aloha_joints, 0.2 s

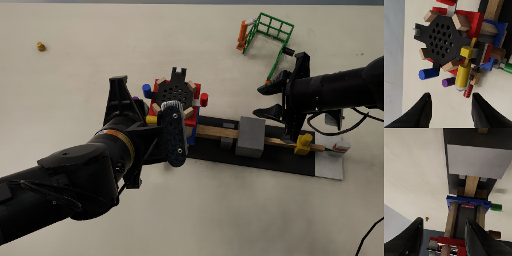R joints 8 92 -50 59 45 67, 326 -121 147, 29 63 -72, -96 25 -16, 42. L joints -58 73 -48 47 45 3, 258 98 206, 69 -13 -71, -73 -9 -68, 39. Camera -4 23 705, 44 -2 -90, -1 -100 1
[-1.019, 1.278, -0.829, 0.819, 0.788, 0.047, 0.39, 0.134, 1.610, -0.877, 1.032, 0.787, 1.164, 0.42]

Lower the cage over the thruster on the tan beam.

[-0.919, 1.207, -0.922, 0.625, 0.815, -0.082, 0.40, 0.093, 1.647, -0.928, 0.760, 0.640, 0.962, 0.41]
